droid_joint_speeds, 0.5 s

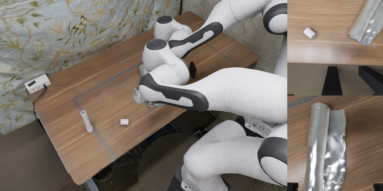R joints 11 18 17 -117 -7 135 100, 527 27 200, 1 1 -100, -38 -92 -1, 78. L joints -1 -38 1 -159 -1 120 44, 326 245 304, -2 -2 -100, 1 -100 2, 78. Camera -57 622 1035, 45 -37 -81, -63 -78 0

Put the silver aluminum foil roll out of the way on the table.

[0.12, 0.31, -0.07, 0.27, -0.06, 0.04, 0.14, 0.00, 0.00, 0.00, 0.00, 0.00, 0.00, 0.00, 0.00, 0.00]
